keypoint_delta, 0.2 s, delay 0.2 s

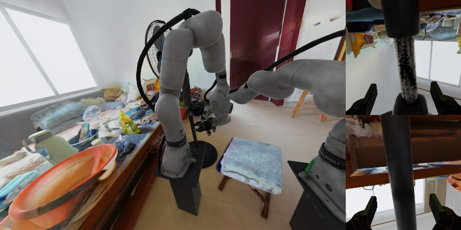R 83 545 883, -99 13 3, -3 0 -100, 91. L 79 314 880, -73 3 69, -69 0 -73, 91. Camera 883, -8 39 92, 98 20 0

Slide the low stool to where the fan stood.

R500502502500502502501501493 L500500500496497497502497504
